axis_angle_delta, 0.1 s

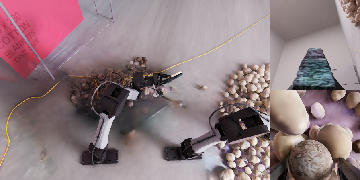R 45 -666 98, 5 -40 -92, -74 -62 24, 60. L 380 -180 206, 5 -98 17, 35 -14 -93, 23. Camera -166 25 929, 55 0 -84, -4 -100 -2

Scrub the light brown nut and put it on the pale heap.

right position: 1.1 2.6 4.3; rotation: 0.81 -0.23 -0.54 3.7; gripper: 6.0
left position: 0.7 -0.1 0.3; rotation: -0.18 0.98 -0.04 16.3; gripper: 0.0
